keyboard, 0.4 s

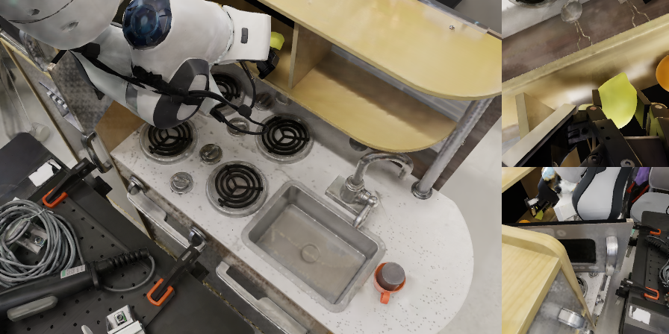R 28 638 617, 43 71 56, -57 -27 78, 35. Camera 913, 0 87 50, 100 0 0

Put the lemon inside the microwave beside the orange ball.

> d5 f5 w9 i1 x35
